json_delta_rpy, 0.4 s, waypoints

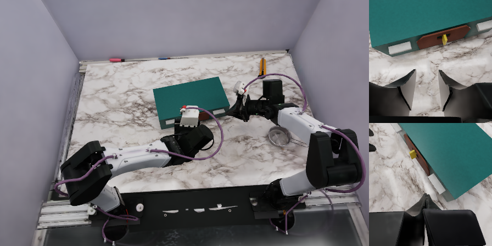R 333 -154 121, 34 84 -42, 93 -37 0, 0. L 265 23 110, 87 -6 -49, -9 -100 -3, 39. Camera -127 40 890, 48 -1 -88, -5 -100 -2

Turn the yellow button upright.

{"left": {"position": {"x": -20.2, "y": 11.6, "z": 18.7}, "rotation": {"roll": -0.9, "pitch": 0.8, "yaw": -2.6}}}
